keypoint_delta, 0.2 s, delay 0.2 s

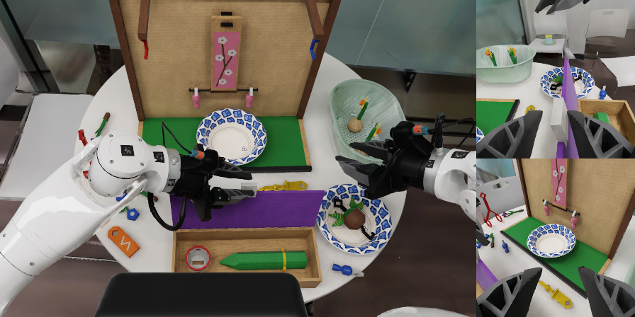R 242 594 399, -61 47 63, 72 0 69, 32. L 60 658 358, 90 41 17, 17 5 -98, 23. Camera 847, 5 84 54, 100 -6 0

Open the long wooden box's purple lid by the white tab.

R490505508502501503511501506 L492497500502500493499500508
